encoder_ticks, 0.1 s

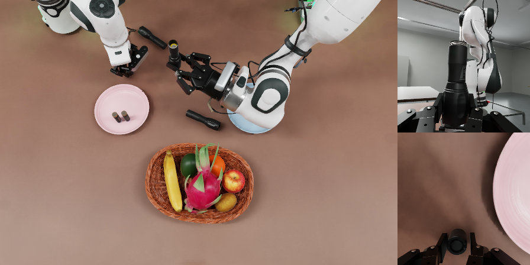R joints 46 8 2 -160 0 167 -10, 243 -252 16, 0 -1 -100, 86 -52 0, 36. L joints -14 42 -23 -108 -95 92 146, 362 -52 273, -43 -85 28, -89 46 1, 38. Camera 856 33 1050, -33 -2 -94, 0 100 -2
2573,2134,2070,228,2044,3945,1938,36,1884,2523,1789,819,969,3094,3713,38

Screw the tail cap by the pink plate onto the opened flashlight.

2572,2134,2070,228,2044,3945,1938,0,1884,2523,1789,819,969,3094,3713,0
